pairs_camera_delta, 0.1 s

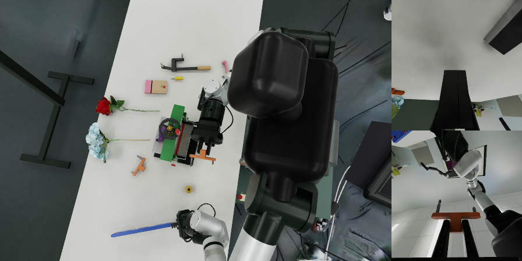R 28 72 916, -23 89 -41, 96 14 -23, 20. L -72 407 1121, -49 28 82, 18 96 -22, 22. Camera 1250, 0 -22 -97

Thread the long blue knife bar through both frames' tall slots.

R: position x=+0 y=+0 z=+0 rotation rx=+0.0 ry=+0.0 rz=+0.1 grip=-20 | L: position x=+1 y=-1 z=-9 rotation rx=-0.1 ry=-0.1 rz=-0.1 grip=-22
